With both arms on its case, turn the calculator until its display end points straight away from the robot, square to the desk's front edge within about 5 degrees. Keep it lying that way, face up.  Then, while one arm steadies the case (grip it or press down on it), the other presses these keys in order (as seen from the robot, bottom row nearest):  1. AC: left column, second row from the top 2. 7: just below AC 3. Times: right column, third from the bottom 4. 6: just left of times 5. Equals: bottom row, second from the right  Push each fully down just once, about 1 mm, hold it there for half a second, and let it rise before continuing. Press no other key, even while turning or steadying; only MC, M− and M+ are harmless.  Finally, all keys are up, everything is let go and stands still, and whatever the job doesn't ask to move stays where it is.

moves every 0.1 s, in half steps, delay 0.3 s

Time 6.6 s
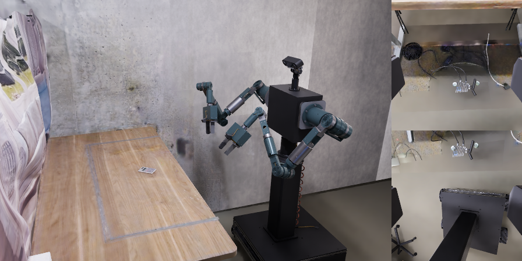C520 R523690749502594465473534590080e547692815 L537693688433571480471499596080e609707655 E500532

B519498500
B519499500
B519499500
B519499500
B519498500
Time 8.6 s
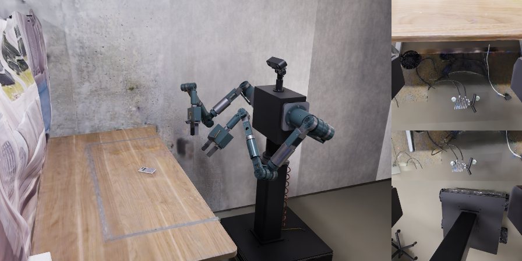C520 R498690743502594465473534590080e522692809 L513693682433571480471499596080e584707649 E500532

B519498500
B519499500
B519499500
B519499500
B520498500
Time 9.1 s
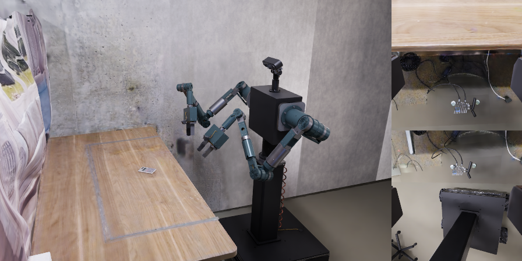C520 R492690742502594465473534590080e516692807 L507693681433571480471499596080e578707647 E500532

B520498500
B520498500
B519498500
B519498500
B519498500
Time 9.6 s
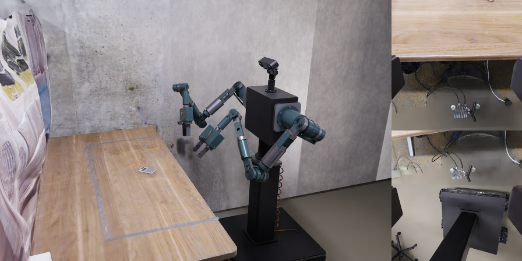C520 R486690740502594465473534590080e510692806 L501693679433571480471499596080e572707646 E500532

B519499500
B519499500
B519499500
B519498500
B519498500
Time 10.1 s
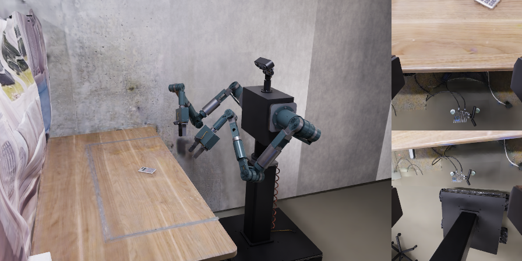C520 R480690739502594465473534590080e504692804 L495693678433571480471499596080e566707644 E500532

B519498500
B519498500
B520498500
B520498500
B520498500
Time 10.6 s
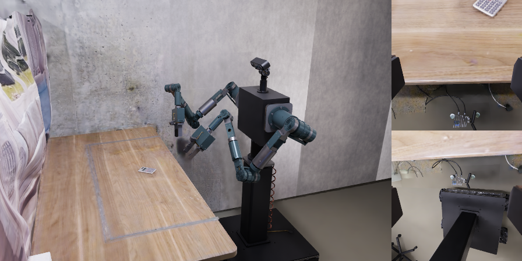C520 R474690737502594465473534590080e498692803 L489693676433571480471499596080e560707643 E500532

B519499500
B519499500
B519499500
B519498500
B519498500
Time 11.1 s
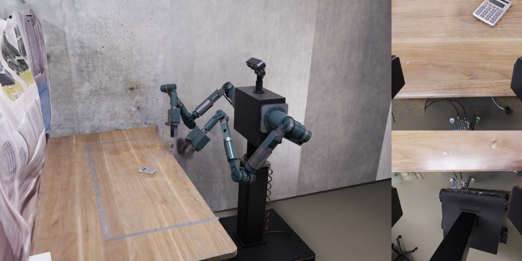C520 R468690736502594465473534590080e492692801 L483693675433571480471499596080e554707641 E500532

B519498500
B519498500
B519498500
B519498500
B519498500
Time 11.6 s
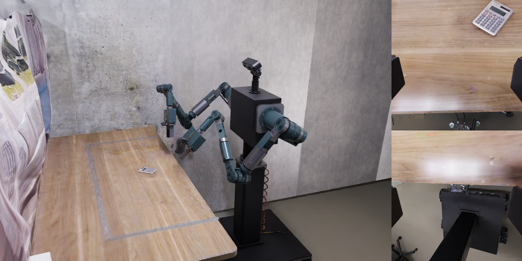C520 R462690734502594465473534590080e486692800 L477693673433571480471499596080e548707640 E500532

B519499500
B519499500
B520499500
B520498500
B520498500
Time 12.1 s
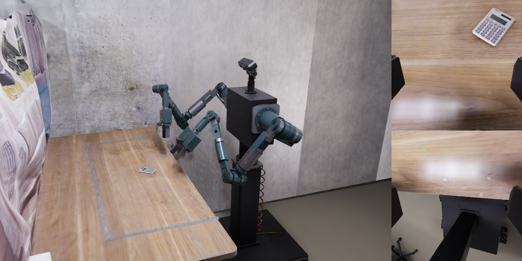C520 R456690733502594465473534590080e480692798 L471693672433571480471499596080e542707638 E500532

B519498500
B519498500
B519498500
B519498500
B519498500
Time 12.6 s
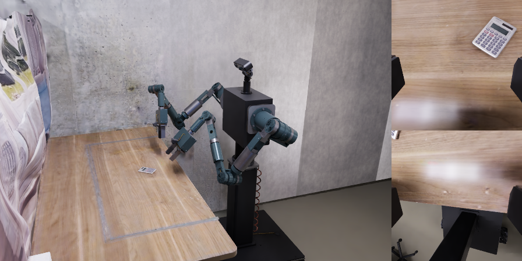C520 R450690731502594465473534590080e474692797 L465693670433571480471499596080e536707637 E500532

B519499500
B519499500
B514499500
B510499500
B505499500
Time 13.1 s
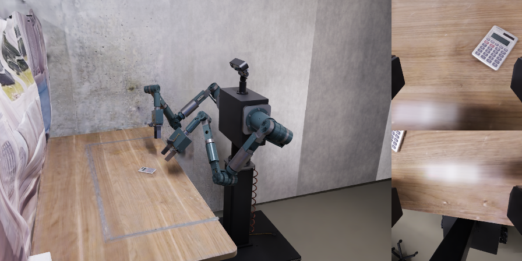C520 R444690730502594465473534590080e468692795 L459693669433571480471499596080e530707635 E500532

hold
hold
hold
R499500489e499498498
R493502460496498499500e497490491
